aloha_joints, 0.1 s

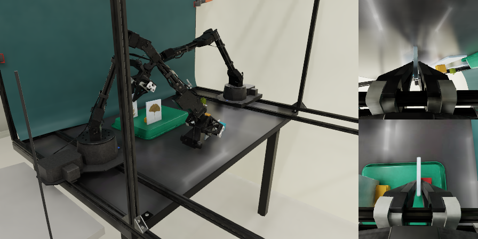R joints -23 33 -16 29 35 -41, 195 137 135, -1 68 -73, 100 0 0, 5. L joints -35 24 28 -102 -36 -108, -156 32 30, 23 -66 -72, 97 19 15, 5. Camera -745 899 493, 61 -71 -36, -76 -65 0
[-0.619, 0.416, 0.496, -1.782, -0.630, -1.893, 0.08, -0.406, 0.579, -0.273, 0.497, 0.617, -0.717, 0.08]

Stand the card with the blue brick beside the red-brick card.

[-0.619, 0.416, 0.496, -1.782, -0.630, -1.893, 0.00, -0.402, 0.598, -0.269, 0.495, 0.612, -0.714, 0.28]
